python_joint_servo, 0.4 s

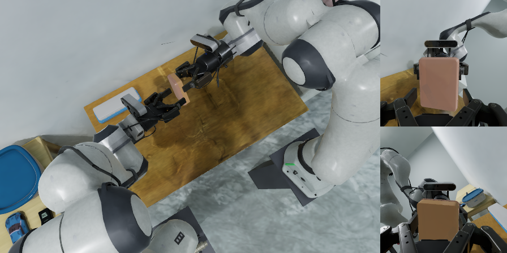R joints 14 30 -12 -126 89 77 -121, 448 -3 230, -15 98 11, 80 19 -56, 76. L joints 24 12 -31 -149 -99 107 125, 425 10 208, 16 -98 -11, -80 -19 57, 88. Camera 125 140 1103, 20 -12 -97, -51 -86 0
right.servo_j([0.238, 0.524, -0.209, -2.203, 1.554, 1.337, -2.118])
right.gripper.move(0.076)
left.servo_j([0.426, 0.216, -0.539, -2.596, -1.734, 1.876, 2.189])
left.gripper.move(0.088)

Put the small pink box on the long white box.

right.gripper.move(0.037)
left.servo_j([0.403, 0.228, -0.554, -2.585, -1.773, 1.907, 2.202])
